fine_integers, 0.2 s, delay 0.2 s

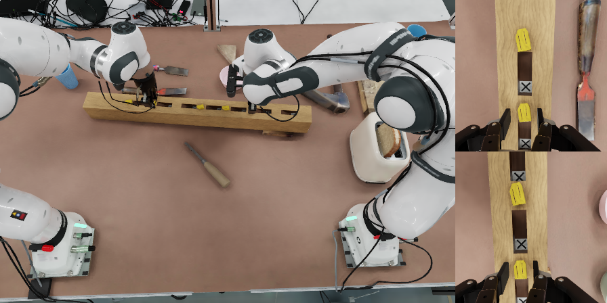R 439 -141 115, 0 0 -100, 99 -11 0, 36. L 482 241 105, -3 -1 -100, 99 -10 -3, 40. Camera -200 -24 1073, 43 -2 -90, -3 -100 1
43862,-14066,11478,-23371,-20964,75,3627,48209,24124,10491,-23249,-20956,507,4032

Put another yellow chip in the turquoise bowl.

43884,-14080,11023,-23435,-20915,79,3638,48300,24613,10268,-23401,-20933,4,4001
